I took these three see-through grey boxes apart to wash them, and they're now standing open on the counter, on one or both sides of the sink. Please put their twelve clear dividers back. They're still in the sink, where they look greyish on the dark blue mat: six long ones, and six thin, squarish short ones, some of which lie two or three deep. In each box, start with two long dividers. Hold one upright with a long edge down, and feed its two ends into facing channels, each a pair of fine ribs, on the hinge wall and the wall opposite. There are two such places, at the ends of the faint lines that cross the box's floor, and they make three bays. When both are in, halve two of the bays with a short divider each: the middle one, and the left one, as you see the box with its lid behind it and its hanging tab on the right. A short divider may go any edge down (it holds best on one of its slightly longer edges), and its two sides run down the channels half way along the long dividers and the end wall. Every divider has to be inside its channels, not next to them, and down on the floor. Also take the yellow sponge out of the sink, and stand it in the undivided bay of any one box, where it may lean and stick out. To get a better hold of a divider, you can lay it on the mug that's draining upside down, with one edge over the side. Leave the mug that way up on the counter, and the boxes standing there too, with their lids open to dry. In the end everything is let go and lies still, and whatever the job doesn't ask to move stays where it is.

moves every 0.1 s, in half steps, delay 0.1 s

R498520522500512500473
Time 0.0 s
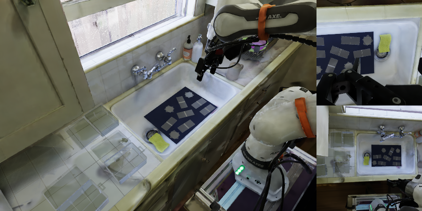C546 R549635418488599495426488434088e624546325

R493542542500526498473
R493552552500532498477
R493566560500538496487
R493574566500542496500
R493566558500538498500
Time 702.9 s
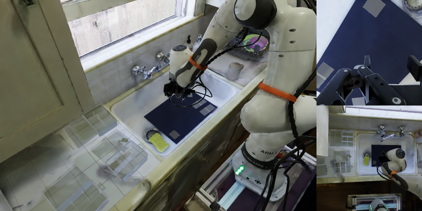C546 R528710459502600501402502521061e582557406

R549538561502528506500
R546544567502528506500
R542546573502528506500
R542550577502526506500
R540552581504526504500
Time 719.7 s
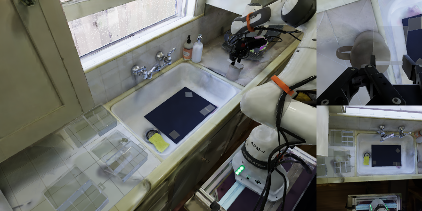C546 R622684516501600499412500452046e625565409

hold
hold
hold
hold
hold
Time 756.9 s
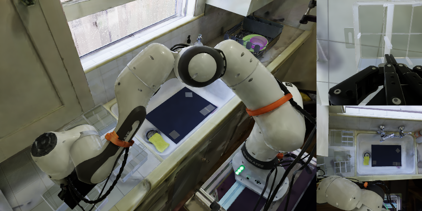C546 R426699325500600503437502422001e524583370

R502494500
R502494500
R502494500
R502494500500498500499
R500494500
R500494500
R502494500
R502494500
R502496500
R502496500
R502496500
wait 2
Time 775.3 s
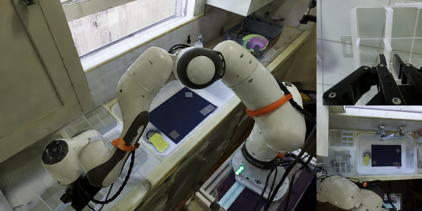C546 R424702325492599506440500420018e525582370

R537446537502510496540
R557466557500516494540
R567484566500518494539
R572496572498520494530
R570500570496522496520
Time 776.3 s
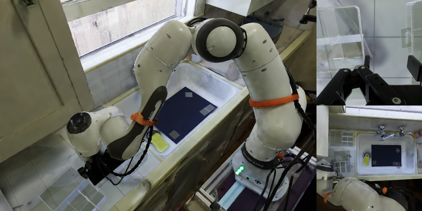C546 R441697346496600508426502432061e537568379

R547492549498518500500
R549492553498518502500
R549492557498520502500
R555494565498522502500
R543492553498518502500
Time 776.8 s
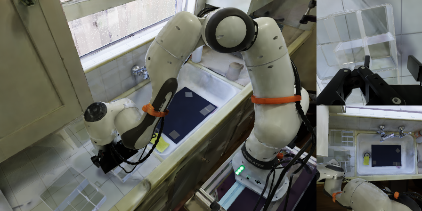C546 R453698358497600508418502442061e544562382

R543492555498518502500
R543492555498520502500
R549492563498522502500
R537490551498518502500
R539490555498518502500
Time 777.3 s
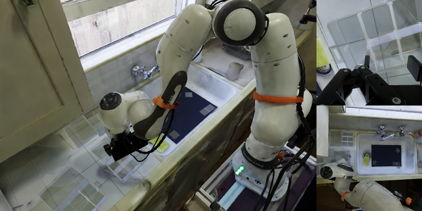C546 R463699370499600508412503452061e551557384

R541490557498520504500
R545492563498522504500
R535492553498518504500
R535490555498518504500
R537490557498520504500
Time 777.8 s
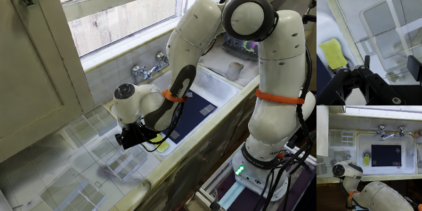C546 R473699381500600507407502463061e557553385

R543490565498520504500
R531490553498516504500
R533490557500516504500
R533490559500518504500
R538492567498520504500
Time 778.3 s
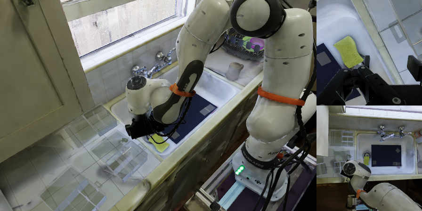C546 R483700392500600507403502475061e563551386

R529490555498516504500
R531492559498514504500
R533492561500514504500
R538492569500516504500
R527492559500512504500
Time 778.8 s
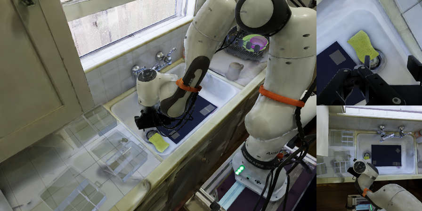C546 R492701402501600506401502487061e567549387

R529492561498512504500
R531492565498512504500
R536492573498514504500
R527492561500510504500
R529494565500510504500
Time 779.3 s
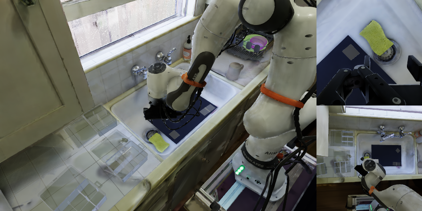C546 R502701414502600506400502499061e571548388

R531494565500512504500
R536494573498514504500
R527494563498510504500
R528494567500510504500
R530496569500512504500
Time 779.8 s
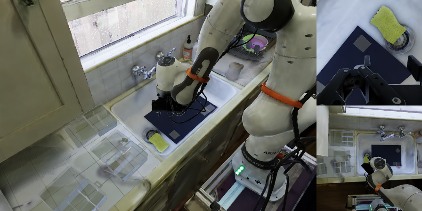C546 R512702426502600505401502511061e575548390

R538498575500514504500
R527496563500510504500
R530500567500510506500
R532502569498512506500
R540506575498514504500
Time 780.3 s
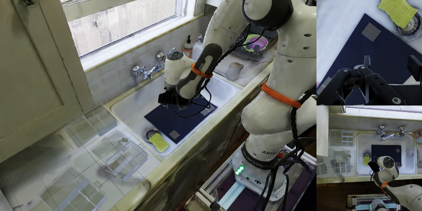C546 R521702436503600505403501523061e579548392

R527506563498510504500
R527512565500510504500
R526516569498512506500
R534522577498516506500
R522520567498512506500
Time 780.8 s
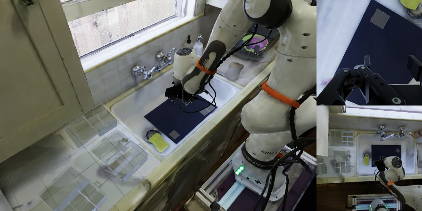C546 R531703445503600505405501533061e582548394

R524528569498510506500
R528532571498512506500
R536536577498514504500
R524532567498510504500
R526536567498510504500
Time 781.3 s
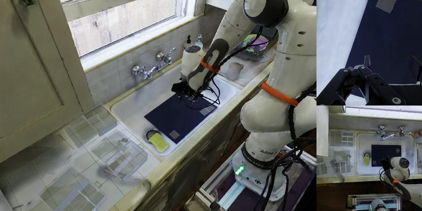C546 R543706455503600504411501545061e585551399

R530540567498512506500
R540546573498514506500
R531540565498512506500
R535546565498512504500
R537550565498512504500
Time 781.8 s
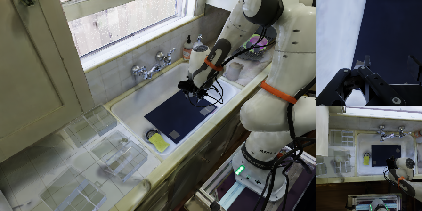C546 R553711462503600503416500554061e588554404

R544554569498514504500
R533548561500510504500
R537552563500512504500
R541556563500512504500
R548560567500516504500
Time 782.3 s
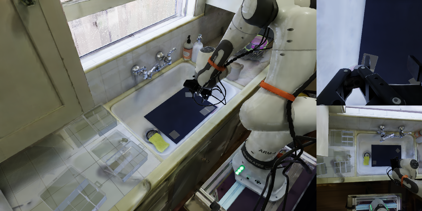C546 R562717468503600503422500562061e591559410

R539554561500512504500
R543558561500512504500
R545560563500514504500
R552566567500516504500
R539556559500512504500
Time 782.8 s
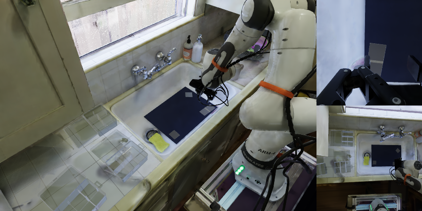C546 R574724476502600502431500572061e595565416

R537568559500510504500
R533574555500508504500
R531578553500506502500
R521568546
R511566540500500502500
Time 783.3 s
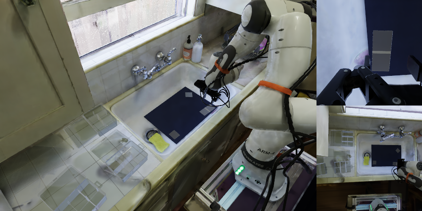C546 R583733481502600502437500578061e599572421

R503562536
R499558532500498502500
R499556530
R499550528
R499546528
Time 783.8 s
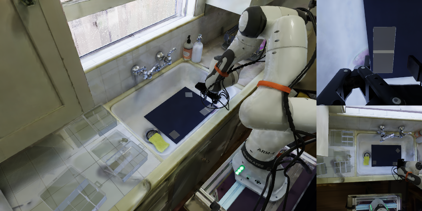C546 R584739482501600501439500579061e600578425

R499544528502498502500
R499542526
R499542526
R497538524
R496532522
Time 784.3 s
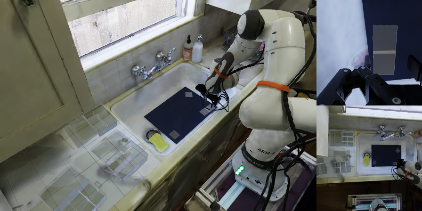C546 R585743483501600502440499580061e600581426

R496528522
R496524522
R496522520
R496522520
R496520518
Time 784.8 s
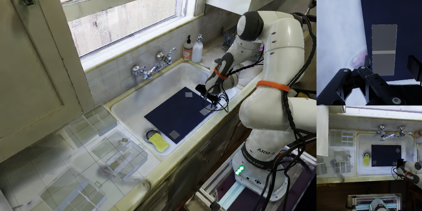C546 R585744485500600502440498580061e600583427

R494518512
R496510506
R498504502
hold
R502494498
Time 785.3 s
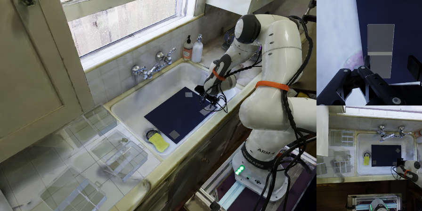C546 R584747486500600502438498578061e600586429

R502494498
R502494496
R502494496
R500494496
R500494496
R500494496
R500494496
R500494496
R500494496
R500496494
R500498494
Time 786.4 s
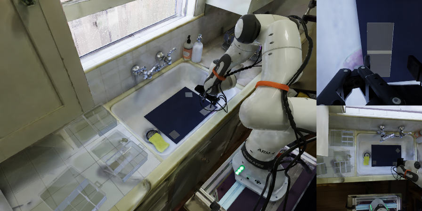C546 R584747487500600503438498578061e599586428

R500498496
hold
hold
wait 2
R504518498500500500495
R506536498500500500495
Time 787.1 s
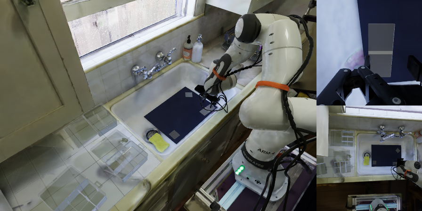C546 R584746486500600502438498578059e599586428

R506536498
R504546500
R502550504
R502550510
R500550514
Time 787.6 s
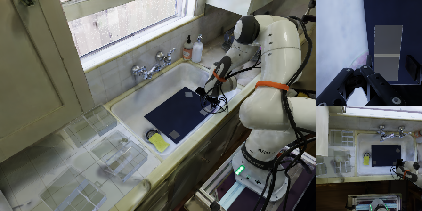C546 R586750483501600501438500579056e599588429

R498546518
R498544518
R498538518
R498536518
R498536518
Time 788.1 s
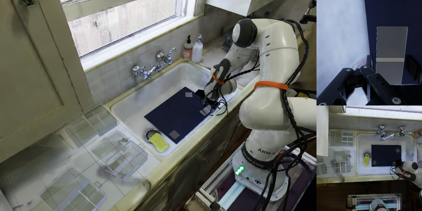C546 R586754483501600501438500579056e599591430

R498536518
R498536516
R498532516
R496528516
R496526516
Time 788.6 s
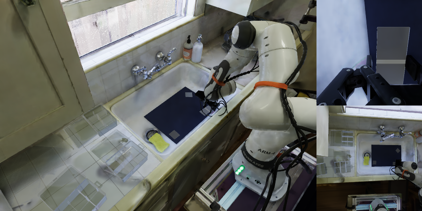C546 R586756483501600501438500579056e599593431

R498522516
R498522514
R498522514
R498520512
R498516508
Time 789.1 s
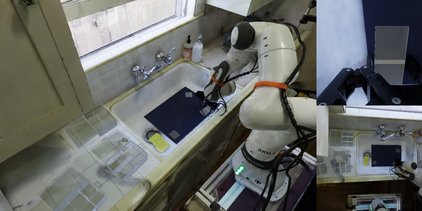C546 R586758485500600502438499579056e599594432

R498510506
R500502504
hold
R500502502500500500460
R500502502500500500460
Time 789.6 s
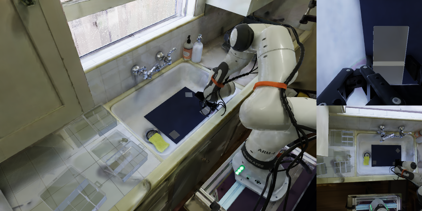C546 R586759485500600502438499578053e599596432

R500502502500500500460
R500498496500500500460e500496500
R500498496500500500460
R500498496500502500460
R500498496
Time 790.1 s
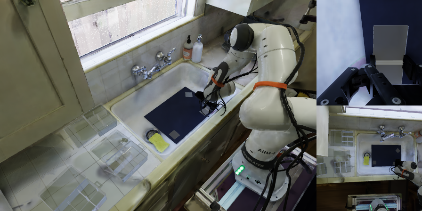C546 R586758485501600502438499578046e599595432

R500498496
R500498496
R500498496
R500498496
R500498496
R500498496
R500498496
R500498496
R500498496
R500498496
R500498496
R500462500500498500490
R498426502500494500490
R498388510498482500490
R498358512498470500490
R500340508494458500490
R506332506492450498490
R510332502492444498490
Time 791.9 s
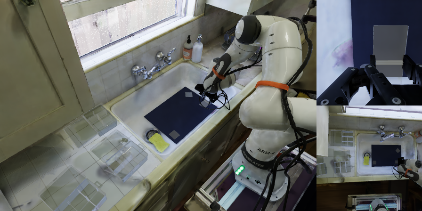C546 R584743493499600505428496569046e601586428

R510336502492442496490
R508340500494440496490
R508344500494440496490
R510348502494440496490
R514352502494440496490
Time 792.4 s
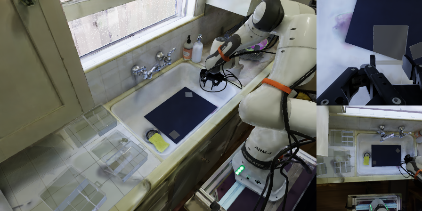C546 R583715501498600504407497537046e609570418

R528362507494442496490
R538370511494442496490
R556386515494442496490
R568398518494442496490
R582418518494446496490
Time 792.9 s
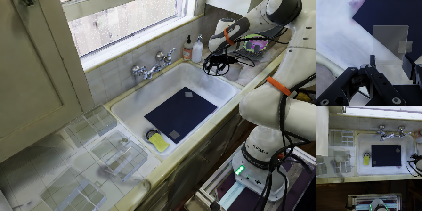C546 R587695507499600503400498506046e613562411

R588432518494448496490
R576446512494458498490
R576454510494460498490
R576460512494460500490
R576464514494460500490
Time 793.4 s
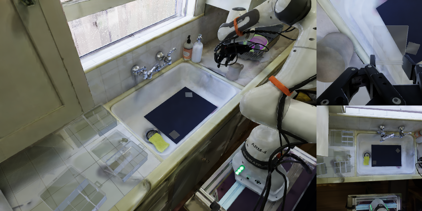C546 R602686512500600502402501478046e618561409

R574472516494464500490
R568478516494468500490
R556482513496472500490
R546484511496476500490
R534486505496480500490
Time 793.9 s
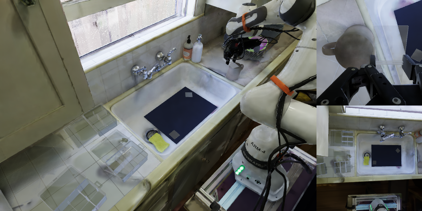C546 R615683517500600502409501458046e623564409

R528492501496486500490
R522498498496490498490
R520502498496492498490
R520504496496494498490
R522504498496494498490
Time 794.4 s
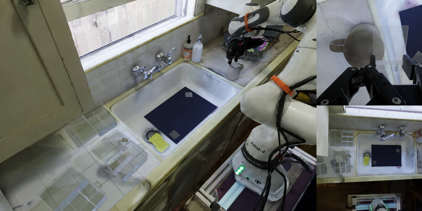C546 R618684518499600501411500454046e625566410

R524504499496494496490
R524502497496494496490
R520498494496496496490
R518492492496496496490
R516488492496496496490
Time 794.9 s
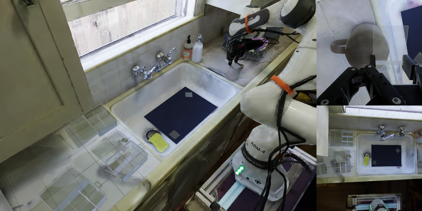C546 R619686519498600501411499454046e626568411

R516488490496496496490
R516488490496496496490
R512488492
R508490492
R502492494
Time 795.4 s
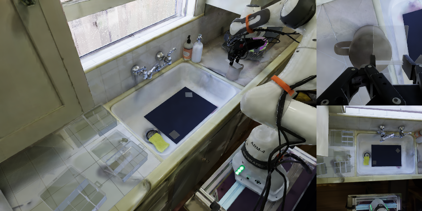C546 R621686519500600500412500452046e626568411

R498494496
R498496496
R498496496
R500496496
R500498496
R500498496
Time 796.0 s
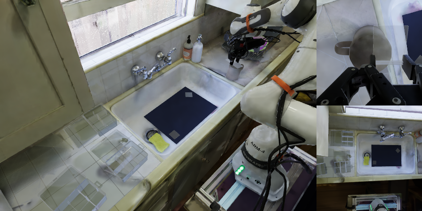C546 R621685519500600499412500452046e627568411

R500500496
R500500496
R500502496
R500502496
hold
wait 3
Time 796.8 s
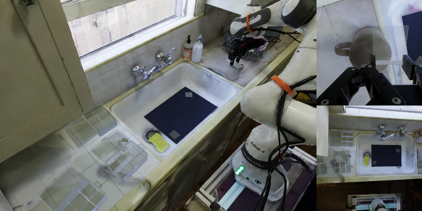C546 R621685518500600499412500452046e627568411

hold
R500506502
R500512502
R502518504
R502518506
R502520508
R502524510
R500524512
R500522514
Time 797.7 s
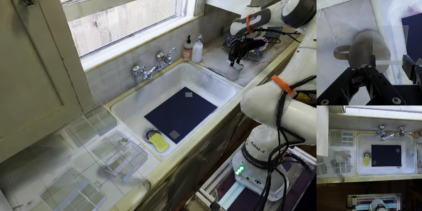C546 R622686517500600498412499452046e627568411

R498518516
R498516516
R498516516
R498514514
R498512512
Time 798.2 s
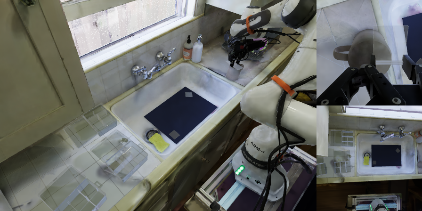C546 R622688517500600499413499452046e627568411

R498506510
R500500508
R500496508
R502494506
R502496502
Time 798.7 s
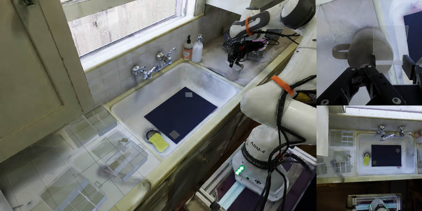C546 R621689519500600500413500452046e627569412

hold
R502502496
R500502496
R500502496
hold
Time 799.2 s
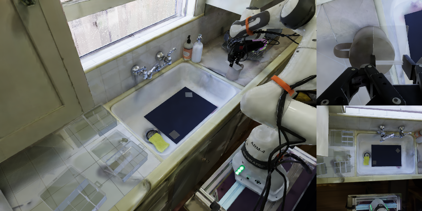C546 R622689519500600500412500452046e627569412

hold
hold
hold
hold
hold
R500504500
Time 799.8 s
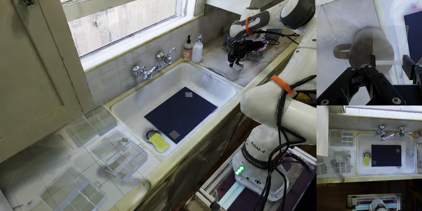C546 R622689518500600499412500452046e627570412

R500508500
R500508500
R500508500
R500506500500500500515
R500504502502500500515
R500502502502500500515
R500500502502500500509
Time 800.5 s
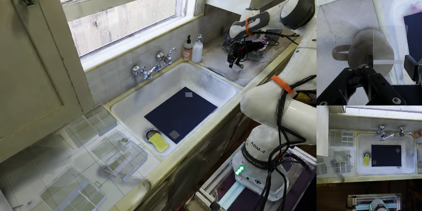C546 R622690518500600499412500452061e627570412

hold
hold
hold
hold
hold
hold
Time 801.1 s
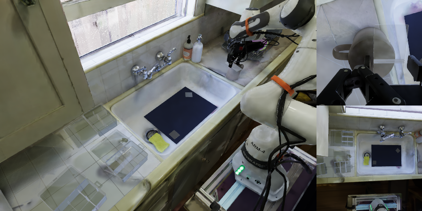C546 R622690519500600500412500452061e627570412

hold
R498484496
R496468496
R488450492
R478434486
R467434477502500490500
R459444467506502484500
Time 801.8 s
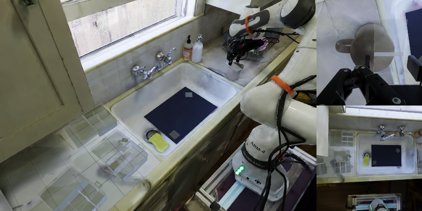C546 R620684521501600503412502452061e625567411

R455462461511502470500
R455478461517500460500
R457488461521500454500
R461492461523500453500
R465490463525502453500
